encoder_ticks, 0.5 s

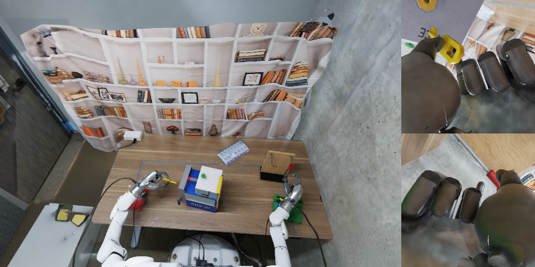R joints -64 -22 5 -84 -2 11 -41, 586 -499 189, 99 13 -10, -13 99 -2, 26, tips -54 -138 237, -51 -172 236, -21 -135 138, -1 -137 134, 13 -143 127. L joints 43 47 24 -57 -25 -60 -26, 515 235 207, -4 -94 -34, 100 -6 5, 7, tips -56 157 213, -58 173 213, -33 154 123, -15 157 118, 1 164 112. Camera -62 9 1343, 64 3 -77, 4 -100 -1
1316,1792,2102,1094,2023,2172,1580,26,-54,-138,237,-51,-172,236,-21,-135,138,-1,-137,134,13,-143,127,2540,2581,2324,1403,1763,1362,1747,7,-56,157,213,-58,173,213,-33,154,123,-15,157,118,1,164,112

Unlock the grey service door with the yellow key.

1329,1802,2113,1115,2029,2182,1588,28,-54,-139,237,-51,-172,236,-21,-135,138,-1,-137,134,13,-143,127,2501,2495,2342,1585,1788,1236,1728,0,-56,157,213,-58,173,213,-33,154,123,-15,157,118,1,164,112
